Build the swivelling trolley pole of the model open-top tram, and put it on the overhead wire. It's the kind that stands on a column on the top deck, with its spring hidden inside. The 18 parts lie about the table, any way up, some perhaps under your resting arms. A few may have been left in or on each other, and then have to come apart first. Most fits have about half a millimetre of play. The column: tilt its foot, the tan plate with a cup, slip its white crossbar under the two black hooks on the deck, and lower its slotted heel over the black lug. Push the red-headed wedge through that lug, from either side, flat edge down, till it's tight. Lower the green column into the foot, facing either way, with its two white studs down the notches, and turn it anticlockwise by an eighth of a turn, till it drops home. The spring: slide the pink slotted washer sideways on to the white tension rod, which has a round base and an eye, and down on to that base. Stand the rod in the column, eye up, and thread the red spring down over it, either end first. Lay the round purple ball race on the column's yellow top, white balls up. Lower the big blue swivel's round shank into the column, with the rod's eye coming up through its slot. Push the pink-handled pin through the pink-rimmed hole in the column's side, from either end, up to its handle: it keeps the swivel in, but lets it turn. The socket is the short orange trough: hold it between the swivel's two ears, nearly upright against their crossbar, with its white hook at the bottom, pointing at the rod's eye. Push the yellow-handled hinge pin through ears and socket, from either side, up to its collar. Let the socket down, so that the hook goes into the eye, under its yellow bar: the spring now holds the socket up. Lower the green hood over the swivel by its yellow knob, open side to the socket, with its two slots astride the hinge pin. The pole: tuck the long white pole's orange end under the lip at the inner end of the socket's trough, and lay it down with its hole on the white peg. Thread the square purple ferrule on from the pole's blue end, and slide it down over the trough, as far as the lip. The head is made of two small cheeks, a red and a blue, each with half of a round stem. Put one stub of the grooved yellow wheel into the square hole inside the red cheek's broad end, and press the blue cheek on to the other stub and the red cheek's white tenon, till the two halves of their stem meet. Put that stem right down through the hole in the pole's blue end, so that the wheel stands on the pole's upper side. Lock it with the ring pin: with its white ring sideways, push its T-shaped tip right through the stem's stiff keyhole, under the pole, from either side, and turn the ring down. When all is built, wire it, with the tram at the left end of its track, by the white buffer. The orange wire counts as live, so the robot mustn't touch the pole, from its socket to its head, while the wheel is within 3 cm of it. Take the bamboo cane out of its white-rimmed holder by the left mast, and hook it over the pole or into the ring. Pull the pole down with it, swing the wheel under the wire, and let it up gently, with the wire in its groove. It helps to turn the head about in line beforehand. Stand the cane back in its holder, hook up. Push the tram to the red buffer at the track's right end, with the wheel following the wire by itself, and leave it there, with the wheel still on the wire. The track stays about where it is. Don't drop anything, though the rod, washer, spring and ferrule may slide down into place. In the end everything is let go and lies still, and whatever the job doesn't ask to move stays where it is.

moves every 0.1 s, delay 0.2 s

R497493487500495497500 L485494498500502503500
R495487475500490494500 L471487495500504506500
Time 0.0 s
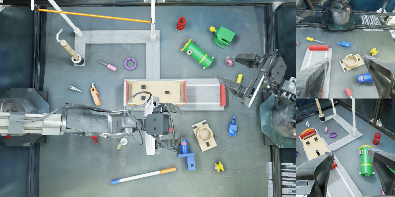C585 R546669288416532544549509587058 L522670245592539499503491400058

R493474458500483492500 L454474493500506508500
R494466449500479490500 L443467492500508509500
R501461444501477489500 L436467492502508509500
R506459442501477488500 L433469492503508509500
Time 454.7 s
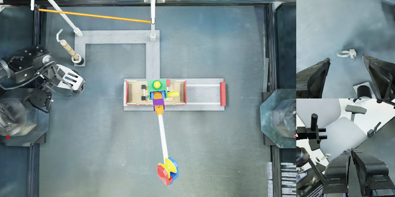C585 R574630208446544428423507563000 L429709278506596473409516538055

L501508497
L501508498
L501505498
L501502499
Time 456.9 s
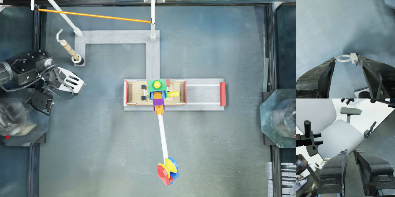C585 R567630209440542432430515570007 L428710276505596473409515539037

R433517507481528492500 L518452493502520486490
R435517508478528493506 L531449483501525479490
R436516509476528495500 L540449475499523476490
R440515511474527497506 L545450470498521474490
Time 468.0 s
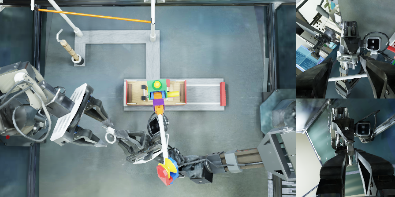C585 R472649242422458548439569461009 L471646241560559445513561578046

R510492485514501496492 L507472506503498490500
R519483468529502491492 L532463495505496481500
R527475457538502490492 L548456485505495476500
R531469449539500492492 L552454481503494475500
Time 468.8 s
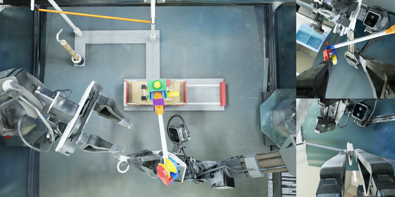C585 R482639226418448523450586514009 L488624240582536456524549584046

R536482461541499501492 L548452477494483479500
R537484465541498503492 L546454477490481481500
R538488475541498505492 L539458476486478485500
R539491485540498506492 L533464477482476489500
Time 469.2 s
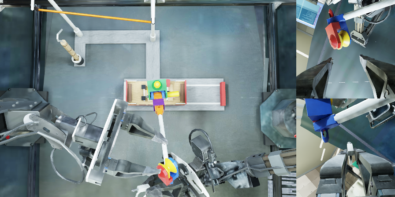C585 R493631212418443496451567555009 L506609233595511471521546586046

R535496502540502507492 L522472477481475494500
R532499513540505509492 L515480478482474497500
R529505521539509510492 L504492479485473500500
R526507526537511511492 L497502479487472502500
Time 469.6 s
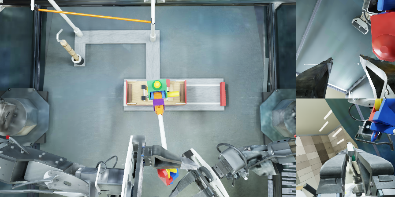C585 R506626207423445467446527580009 L517599224600497499503561579046

R522511528536513511492 L486516478489470502500
R517513531535515511492 L479526477490470502500
R512515532534517511492 L468531480495467499500
R508516533534518511492 L462533483501466497500
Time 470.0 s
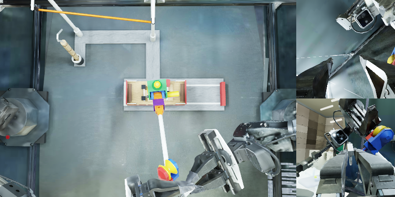C585 R515626216426452453459477588009 L517605217594504534474572565046

R506517527531516510492 L460528493510465495500
R506515522529514509492 L461521500517466495500
R499510509517508504492 L466510505523468493500
R492504499506503500492 L470503506527470491500
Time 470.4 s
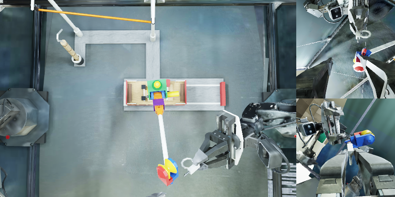C585 R518629226424459450482440578009 L507619210576504565451570553046

R492503496 L484493509519481492500
R494502497498500498492 L496486514510491494500
R495503499498500498492 L501482514503497495500
R495503500497500498492 L500483510502499496500
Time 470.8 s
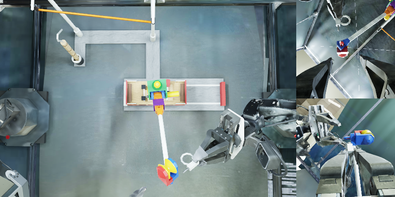C585 R518630227423463448491426567009 L498626212549480585436558551046

R496504500497500497492 L498485505501500496500
R496504500497500497492 L497485502501501496500
R498502500 L496485501501501497500
R498502501 L496485501501501497500
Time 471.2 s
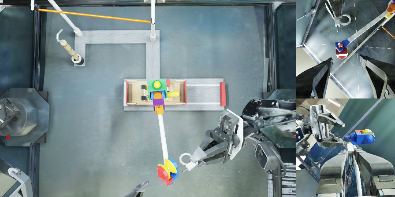C585 R518630227422463449490427568009 L499626215547479586435558550046

L497487502
L497489503
L498494502
L499498500
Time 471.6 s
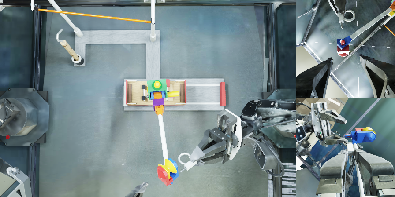C585 R517631227422464450489428569009 L499623215547477585437558551046

hold
hold
R499499499502500502492 L503496504505500503500
R498499499503500503492 L507493508510500505500
R497498498504500504492 L508493510508500504500
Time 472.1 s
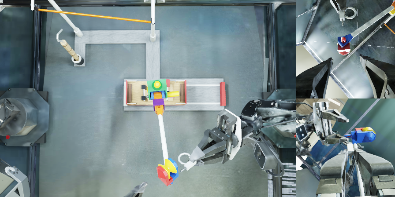C585 R517631227422464450489428569009 L498622215548476585437558552046

R497498499505500504492 L508496513504500502500
R497498499505500504492 L507497512
R498499500505500504492 L506497510
R498499501503500503492 L504498506
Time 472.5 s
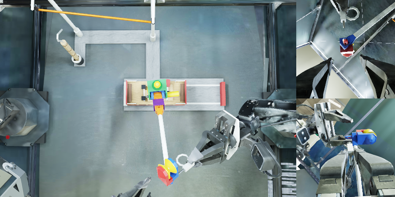C585 R516630226423463448491425566009 L501620218549472582435551556046

R498498502503501503492 L504499506
R498499503503501503492 L504499507
R498499503503501502492 L504499507
R499500503 L504498508
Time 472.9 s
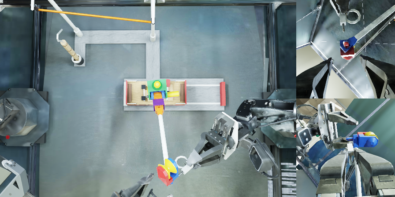C585 R515630225425462446493423563009 L502619220550472582435551557046

R499500503 L504499508
R499500503 L503498507
R499500503 L502499505
R499500503 L502500503
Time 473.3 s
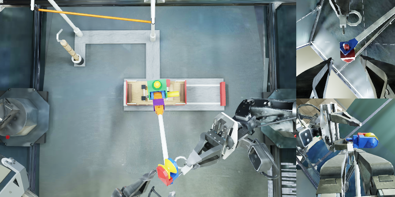C585 R515630225425462445494422562009 L503619222550472582435551557046

R500501502 L501500502
hold
L501500503
hold
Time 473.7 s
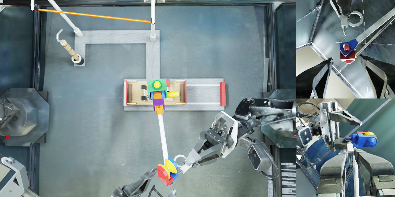C585 R515630226425463446495421562009 L503619222550472582435551557046

L501501502
hold
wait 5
L500501499500500500460
L500500500500500500460
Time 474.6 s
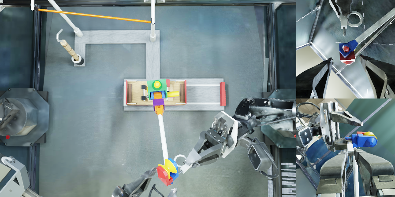C585 R515630226425462446495421561009 L504619223549472582435551557046

L500500500500500499468
L500500500500500500475
L500500500500500500475
L500501500500500500475
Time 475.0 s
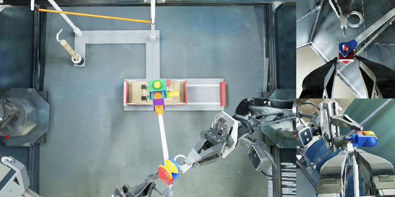C585 R515630226425462446495421561009 L504619223549471582435551557026

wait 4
R499500500499498501492
R497500501497497503492
R496499501496496504492
R495497501495495505492
R495495500497497503492
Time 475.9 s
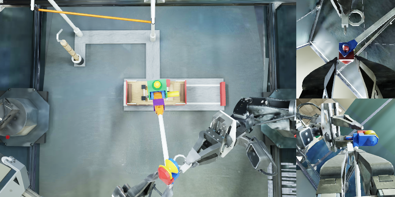C585 R514631226427461445494422563009 L504619223549471582435551557026

R495495499
R496494497
R495495497
R495494496
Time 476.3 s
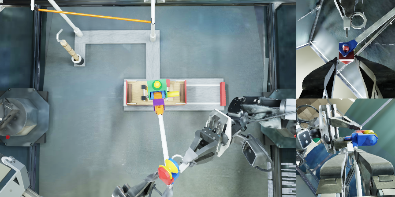C585 R513630226429457444495424565009 L504619223549471582435551557026

R496495494
R497495495
R499496496
R499497496
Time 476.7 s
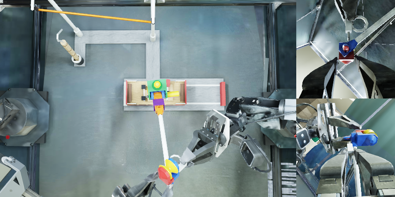C585 R512630226429457444495424565009 L504619223549471582435551557026

R499497497
R499497496
R500497497
R500498498
hold
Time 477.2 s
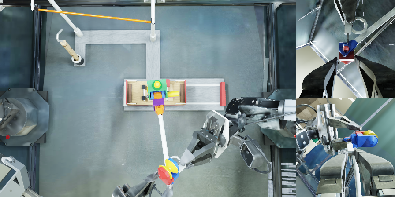C585 R512629225429457444495424565009 L504619223549471582435551557026

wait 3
R500499499
R500499499499499500492
R500499499
hold
R500499499
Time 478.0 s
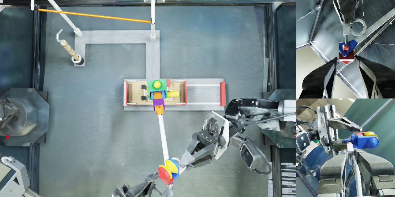C585 R511629225430456444494425566009 L504619223549471582435551557025

R499499499
R499499498
hold
hold
hold
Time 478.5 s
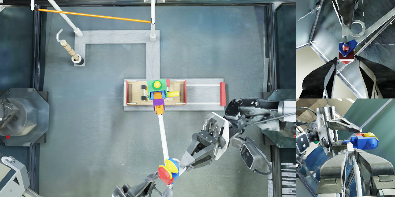C585 R511628224430456444494425566009 L504619223549471582435551557025

hold
R499501500
hold
R498500500
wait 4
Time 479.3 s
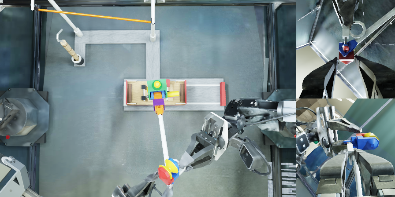C585 R511628224430456444494425566009 L504619223549471582435551557025

hold
hold
R499501499
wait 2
R499501499
hold
R499500499
R499499499
R498499498
R497499499
R497499499
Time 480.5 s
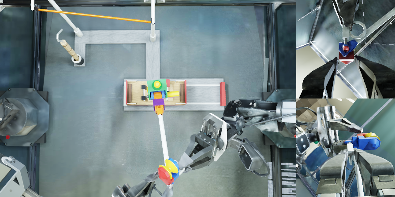C585 R510628224430456444494425566009 L504619223549471582435551557025

R498499498
R498498498
R498498497
R497498498
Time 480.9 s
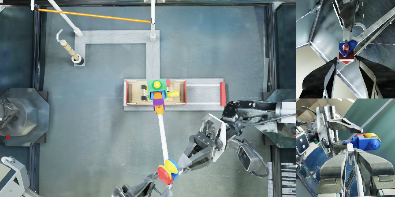C585 R510628223430456444494425566009 L503619223549471582435551557025

R498498499
hold
hold
hold
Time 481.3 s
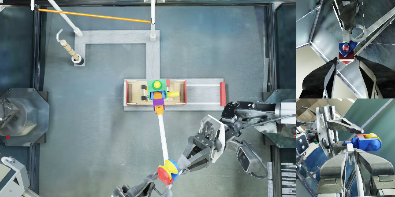C585 R509628223430456443494425566009 L503619223549471582435551557025

R498499499
R497499498
R497498498
R497498498
R497499498
R497498498
R497497497
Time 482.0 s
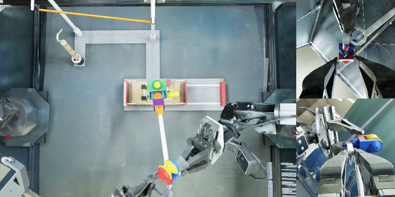C585 R508627222430456443494425566009 L503619223549471582435551557025

R496497497
R496497497
R496497496
R500500500 L502500501
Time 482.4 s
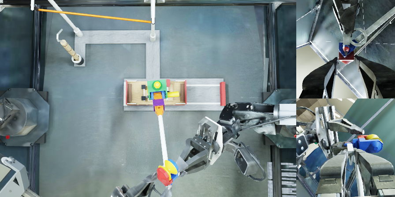C585 R508627222430456443494425566009 L503618222549471582435551556025

R500500500 L503500501
L503501501
L503501501
L502500501
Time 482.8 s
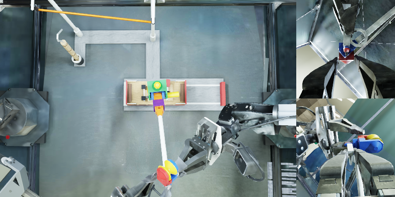C585 R507627221430456443494425566009 L503618222549471582435551556025

L502500501
L502500501
R500500501493496494492 L502500501
R500501501486492488492 L503501501
R500500501482490485492 L502500501
R500500500481490484492 L503500501
R500499501480490484492 L502499501
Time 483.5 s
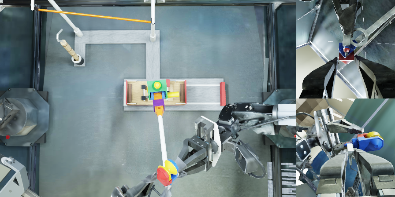C585 R507627221430456443483433573009 L503619222549471582435551556025

R500499502480490484492 L503501501
R501499502480489484492 L503500501
R500500502480490484492 L503500501
R501498502480490485492 L504501500
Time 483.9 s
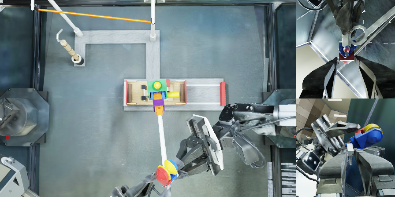C585 R507627221429457444461458582009 L503618223548471583435551556025

R500499503480490484492 L503500501
R500499503480490484492 L503500501
R500499503480491484492 L504501501
R500499504480491484492 L504501500
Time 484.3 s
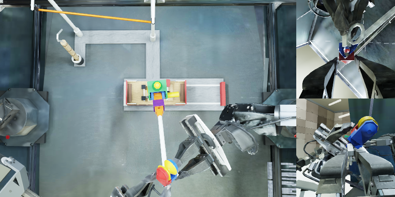C585 R507627221429457445443489582009 L503618223548471583435551556025

R500499503480490484492 L503500501
R500499503480490484492 L503500501
R500500504481490484492 L503500501
R499500504480490484492 L503500501
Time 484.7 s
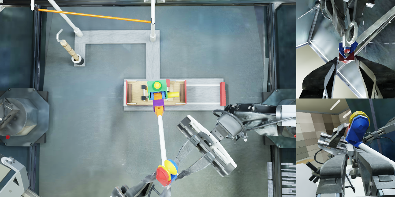C585 R507628221428458446433522571009 L503618223548471583435551556025

R499500505481491484492 L504501500
R500500503488495490492 L504500500
R499500504496499496492 L503500501
R499500504 L504501500
